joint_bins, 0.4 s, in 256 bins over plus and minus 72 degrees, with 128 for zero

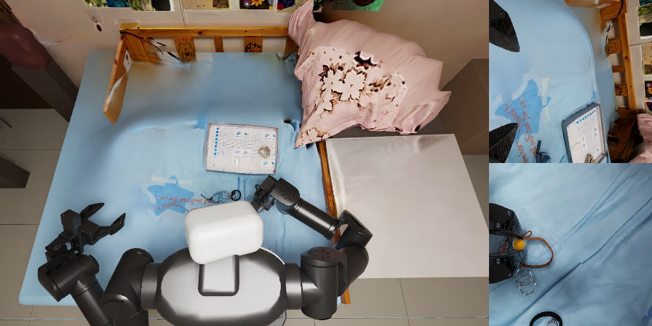R joints -30 -41 59 -109 47 5 87, 339 -138 69, 0 0 -100, 62 78 0, 17. L joints 32 7 60 -140 2 45 -77, 272 436 279, 76 -34 -56, -39 -92 2, 92. Camera -1 -46 1320, 40 -1 -91, 0 -100 1

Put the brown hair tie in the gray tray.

123 123 129 117 122 134 134 35 128 128 128 128 128 128 128 255
